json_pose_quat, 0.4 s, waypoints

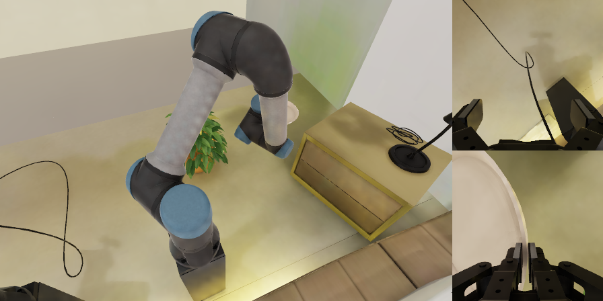R 432 -761 403, 39 -45 -80, -53 61 -60, 6. L 332 250 751, 1 -2 -100, -66 -75 1, 85. Camera -279 -233 1152, 62 -26 -74, -39 -92 0
{"right": {"position": [0.432, -0.761, 0.403], "rotation": [0.109, -0.332, 0.889, -0.296], "gripper": 0.006}, "left": {"position": [0.332, 0.250, 0.751], "rotation": [0.010, 0.936, -0.353, 0.009], "gripper": 0.085}}

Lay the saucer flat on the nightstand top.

{"right": {"position": [0.321, -0.867, 0.440], "rotation": [0.075, -0.237, 0.919, -0.307], "gripper": 0.000}}
